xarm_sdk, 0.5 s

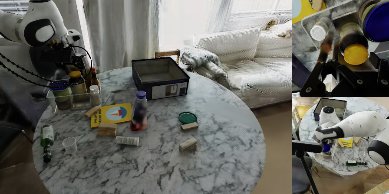R 661 221 162, 23 10 -97, -49 87 -3, 75. Camera 224 -512 566, 67 47 -57, 58 -82 1
arm.set_servo_cartesian([661.3, 221.3, 161.9, -178.2, 14.3, -150.0])
arm.set_gripper_position(713)

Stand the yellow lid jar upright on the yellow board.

arm.set_servo_cartesian([658.3, 223.9, 156.1, -179.8, 15.2, -149.5])
arm.set_gripper_position(709)
